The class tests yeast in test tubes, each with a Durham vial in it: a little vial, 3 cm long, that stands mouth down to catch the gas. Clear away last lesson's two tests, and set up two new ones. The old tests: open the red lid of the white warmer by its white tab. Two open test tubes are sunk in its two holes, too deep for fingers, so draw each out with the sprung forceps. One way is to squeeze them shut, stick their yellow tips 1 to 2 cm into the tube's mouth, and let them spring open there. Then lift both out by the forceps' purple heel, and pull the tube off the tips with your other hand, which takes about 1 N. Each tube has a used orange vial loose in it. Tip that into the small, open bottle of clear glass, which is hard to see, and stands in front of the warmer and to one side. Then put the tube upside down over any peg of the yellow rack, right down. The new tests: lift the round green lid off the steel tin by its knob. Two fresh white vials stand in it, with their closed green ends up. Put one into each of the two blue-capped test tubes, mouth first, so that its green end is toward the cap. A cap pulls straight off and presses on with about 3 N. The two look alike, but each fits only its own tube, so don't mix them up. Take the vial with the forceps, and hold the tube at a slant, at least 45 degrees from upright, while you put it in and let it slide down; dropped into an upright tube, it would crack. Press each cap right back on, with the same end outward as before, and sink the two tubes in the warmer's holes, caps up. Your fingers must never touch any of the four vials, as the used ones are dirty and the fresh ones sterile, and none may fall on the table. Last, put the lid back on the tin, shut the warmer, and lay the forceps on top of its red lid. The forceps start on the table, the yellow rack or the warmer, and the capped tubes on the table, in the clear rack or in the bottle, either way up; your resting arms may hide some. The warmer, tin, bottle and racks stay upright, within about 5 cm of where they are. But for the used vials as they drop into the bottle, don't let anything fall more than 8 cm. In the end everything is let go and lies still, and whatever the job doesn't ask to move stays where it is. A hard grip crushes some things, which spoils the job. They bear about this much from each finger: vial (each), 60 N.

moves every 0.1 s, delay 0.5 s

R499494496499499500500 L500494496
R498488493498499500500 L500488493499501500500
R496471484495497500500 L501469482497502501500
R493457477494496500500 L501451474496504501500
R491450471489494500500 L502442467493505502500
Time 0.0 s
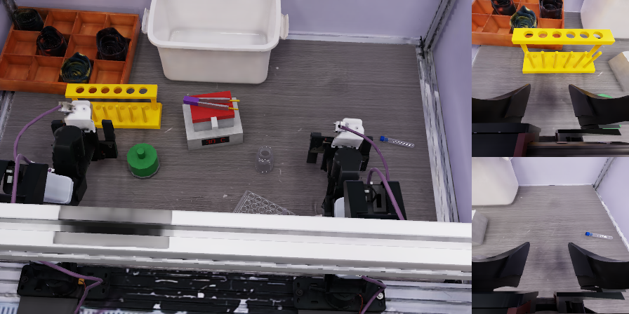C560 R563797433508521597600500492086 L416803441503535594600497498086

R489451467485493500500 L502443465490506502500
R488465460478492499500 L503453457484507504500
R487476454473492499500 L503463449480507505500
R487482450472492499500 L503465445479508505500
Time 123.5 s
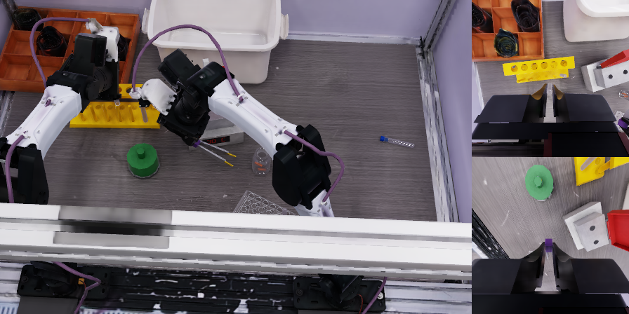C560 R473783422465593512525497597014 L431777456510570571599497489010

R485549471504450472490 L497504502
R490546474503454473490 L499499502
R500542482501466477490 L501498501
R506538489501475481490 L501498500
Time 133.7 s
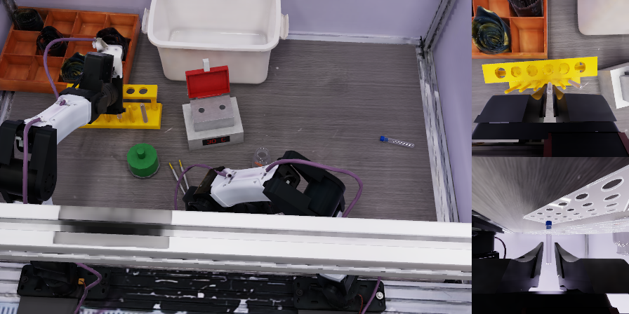C560 R532806385557580520469499595024 L429798460506571570600500492010

R500499499500500500490 L500509500
L500506499
L501503498
L501502498
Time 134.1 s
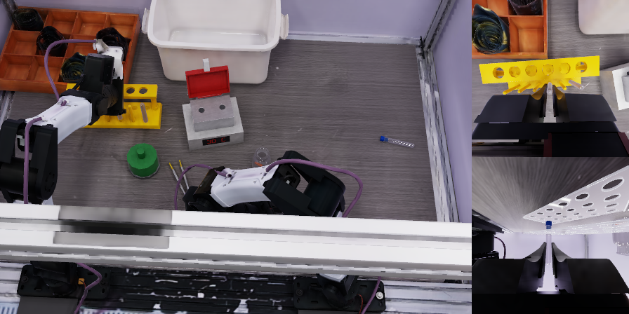C560 R532806385557580520469499595011 L429799460506571570600500492010

L501502498
L500502498
L500502498
L500502499
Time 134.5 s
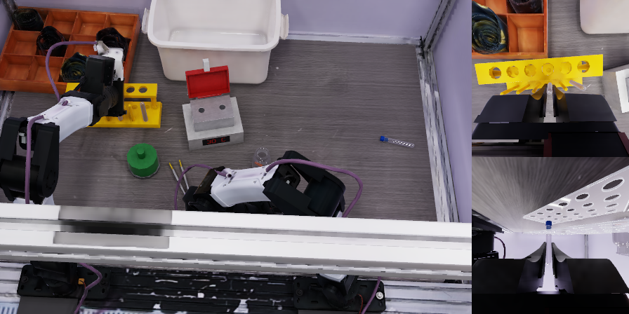C560 R532806385557580520468499595010 L429801461506571570600500492010

L500501499
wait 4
R500499500 L500501499499500500514
R500497500 L500501499499500500512
R499493500 L500500499499500500511
R498488499 L501496501
R497481499 L502488501
R496474500 L503483499503500499500
R494470501501500503490 L504472490503502499500
R494469501501500503490 L504460482504503499500
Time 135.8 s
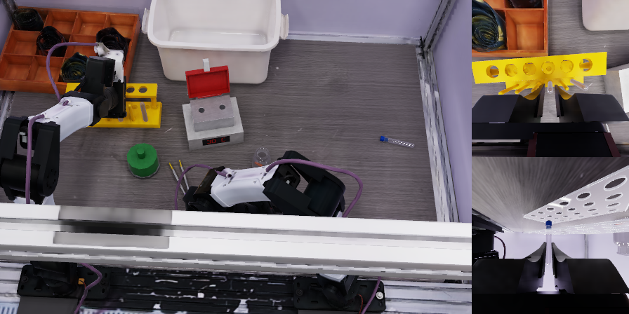C560 R532806385558579519468500595010 L428803460505573568600500492022

R496474500 L509454471505508498522
R497479499 L513458462506512498522
R497486499 L514474467504512499516
R496490500 L517486464502516501500
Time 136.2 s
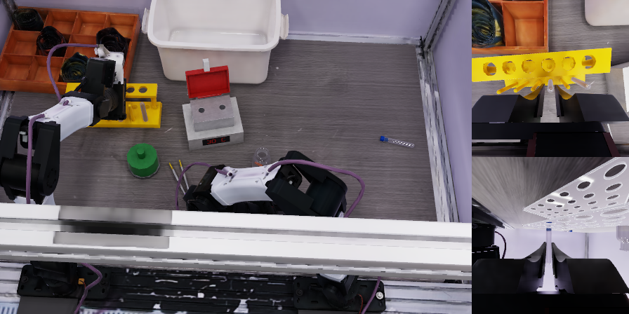C560 R533802384559578518469502595010 L428804459505575566600500493022

R495493501501500503490 L520490463502519501500
R494494501502500504490 L520491460502521501500
R493495501502500504490 L522485458505523500500
R493495501502500504490 L523483460506523500500
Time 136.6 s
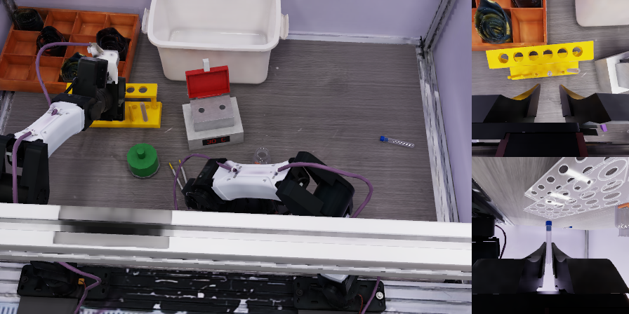C560 R533796385559578518469502595010 L428793451508572569599498489043

R494496501501500504490 L521486464505521500500
R496498500 L520489467505520500500
R498500499 L517492472504518500500
L516495473504517500500
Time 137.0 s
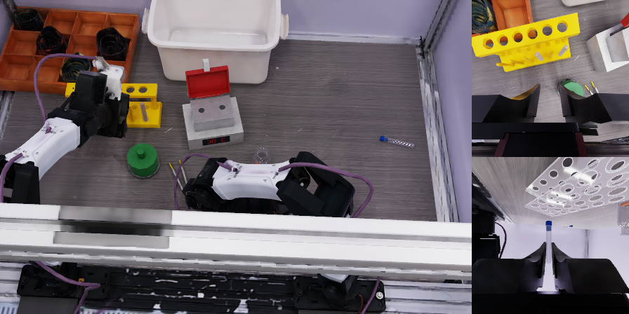C560 R533795384560578518469502595010 L432792440518573566597498476043

L515494477504515500500
L512494485504511500500
L512497491504509500500
L512501494504508500500
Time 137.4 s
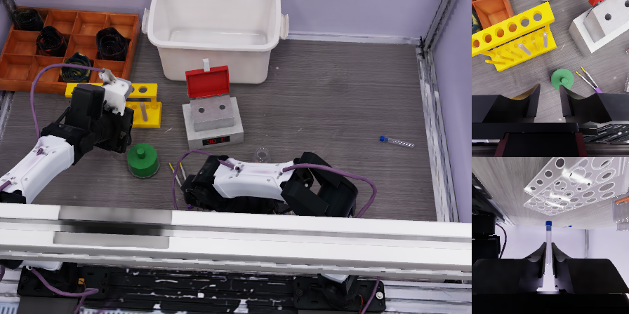C560 R532793385557580519469500595010 L437789429529571564592498460043

L512503495504508500500
L513501498505508500500
L512495502506507499500
L512495505507506498500
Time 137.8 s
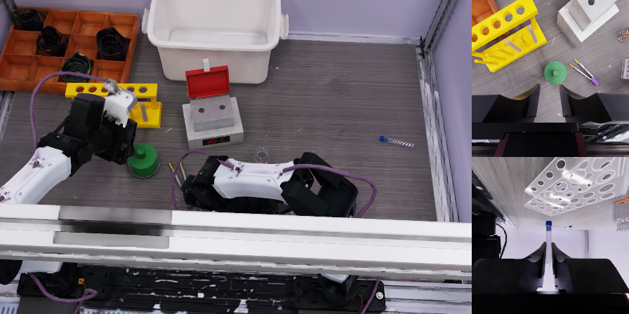C560 R532793384557580519469500595010 L439789423536570561587498452043

L511498507506505498500
L510499506506505499500
L510497506505505499500
L509495505505505499500
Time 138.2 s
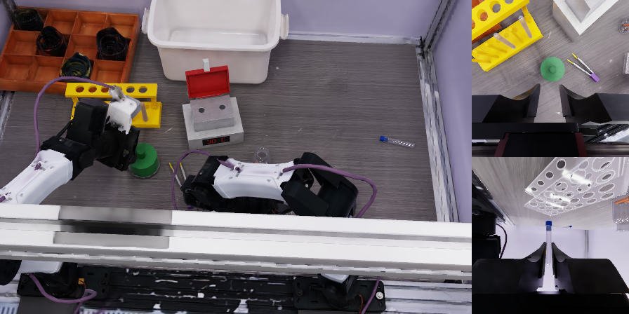C560 R532793384557580519469500595010 L440792421537572559586498449043

L509494505505505499500
L509494504505505499500
L509494504505504499500
L508495504505504499500
